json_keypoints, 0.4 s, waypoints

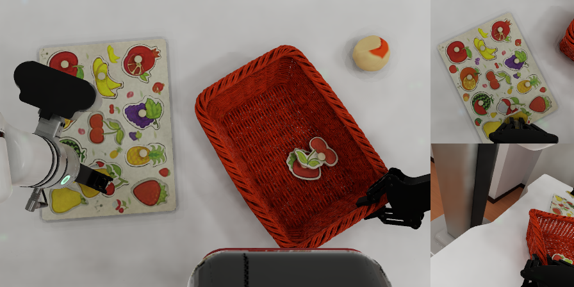R 174 -174 80, -19 72 -67, 81 51 31, 14. L 215 236 87, -1 -2 -100, -40 -91 3, 11. Camera 139 39 851, 17 2 -99, 1 -100 -2
{"right": {"points": [197.1, -260.2, 159.9, 160.1, -182.6, 74.4, 187.4, -165.5, 84.9]}, "left": {"points": [216.8, 239.0, 207.2, 208.9, 222.1, 87.7, 221.5, 250.7, 86.9]}}

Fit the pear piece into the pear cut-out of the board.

{"right": {"points": [196.1, -260.3, 160.1, 161.6, -181.6, 74.9, 185.9, -166.5, 84.4]}, "left": {"points": [202.2, 276.2, 177.3, 193.6, 268.6, 57.4, 206.3, 284.0, 57.2]}}
